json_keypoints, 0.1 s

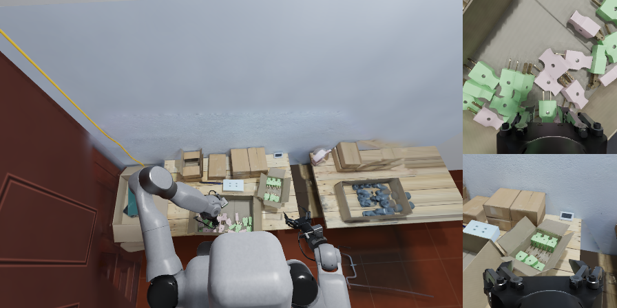R 298 -319 194, 78 22 -58, 27 -96 -1, 88. L 279 99 31, -10 4 -99, -82 -57 6, 36. Camera 54 -9 1369, 44 -1 -90, -6 -100 -1
{"right": {"points": [204.3, -345.6, 263.5, 283.4, -266.8, 193.9, 312.7, -370.6, 193.1]}, "left": {"points": [291.0, 94.0, 150.5, 255.6, 83.2, 32.9, 301.7, 115.4, 29.6]}}

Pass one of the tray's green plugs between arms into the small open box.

{"left": {"points": [290.8, 93.5, 145.6, 255.8, 82.9, 28.0, 301.5, 114.9, 24.7]}}
